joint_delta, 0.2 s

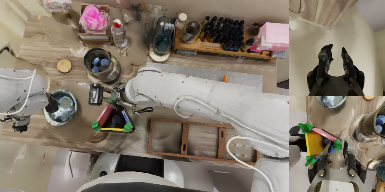R joints 23 -95 -43 -86 11 -17 17, 320 162 153, -11 54 -83, 99 14 -4, 40. L joints -57 -59 98 -124 -11 -7 -56, 164 464 201, -42 49 -77, -78 -62 3, 26. Camera 223 24 913, 17 3 -99, 18 -98 0

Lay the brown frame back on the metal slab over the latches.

R543538507457510486511502 L500500500500500500500501
